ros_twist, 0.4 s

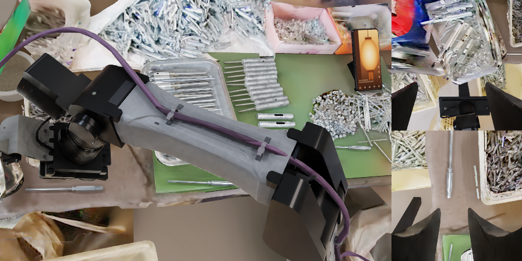R 240 68 89, 1 35 -94, 100 6 3, 35. L 278 354 296, 46 -1 -89, -1 -100 0, 87. Camera -3 10 703, 45 -20 -87, -9 -98 18

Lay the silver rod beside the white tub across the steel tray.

right_twist: {linear: {x: -0.006, y: 0.015, z: -0.115}, angular: {x: -0.10, y: 0.07, z: 0.00}}
right_gripper: {position: 0.036}
left_twist: {linear: {x: 0.000, y: 0.000, z: 0.000}, angular: {x: 0.00, y: 0.00, z: 0.00}}
left_gripper: {position: 0.087}
